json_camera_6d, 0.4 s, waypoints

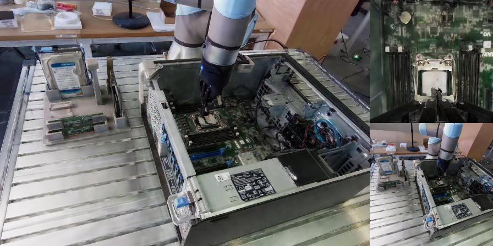R 57 -31 650, -12 69 72, 31 71 -63, 1. Camera 504, 12 -69 -72
{"arm": {"position": [0.057, -0.031, 0.650], "rotation": [0.943, -0.145, 0.299, 0.309, 0.712, -0.630], "gripper": 0.001}}

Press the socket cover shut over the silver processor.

{"arm": {"position": [0.053, -0.024, 0.657], "rotation": [0.943, -0.145, 0.299, 0.309, 0.713, -0.629], "gripper": 0.000}}
